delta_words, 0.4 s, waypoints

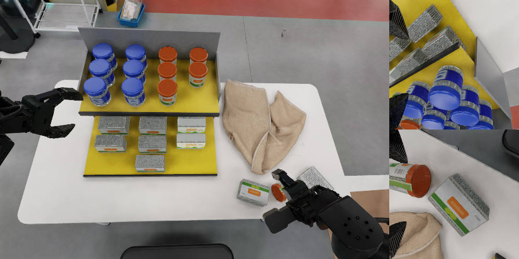R 343 783 170, 5 93 37, -51 -29 81, 89. L -304 629 358, 42 76 49, 38 -64 67, 83. Camera 866, 5 89 44, 100 -6 0

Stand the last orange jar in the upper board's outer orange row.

R right 32 down 1 near 14 tipnear 1 cw 10 open 1 L right 0 tipaway 0 close 1
